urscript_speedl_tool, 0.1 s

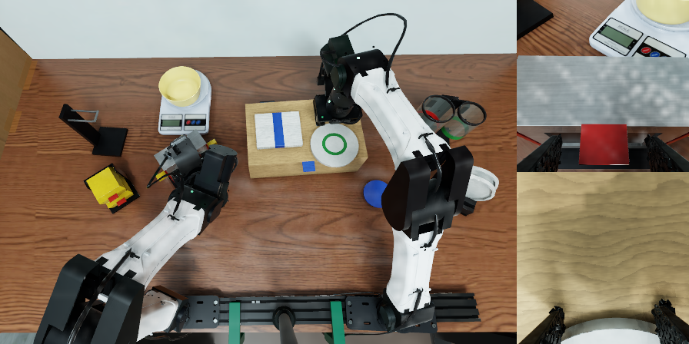R 166 685 394, 0 99 15, 100 -1 9, 49. L -192 692 286, -47 58 66, 82 0 58, 48. Camera 799, -3 94 35, 100 3 0

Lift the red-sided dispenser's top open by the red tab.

speedl(in_tool([0.018, 0.013, -0.016, 0.04, 0.09, 0.09]), a=5) # right
rq_move(112) # right
speedl(in_tool([-0.002, -0.005, 0.001, 0.00, 0.00, 0.00]), a=5) # left
rq_move(132) # left
